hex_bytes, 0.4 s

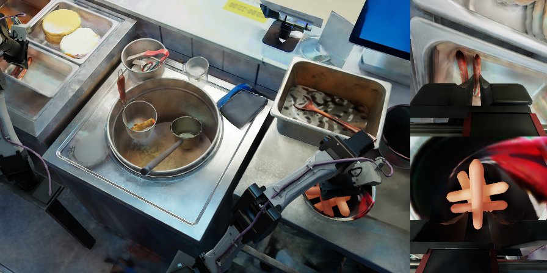R 348 1031 424, 32 95 0, 2 -1 -100, 49. L -725 1165 1015, 7 91 40, 98 0 -17, 12. Camera 1218, 0 86 51, 100 0 0

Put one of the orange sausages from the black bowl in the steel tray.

8008008008008008007118037FB8018077F97FEFFF
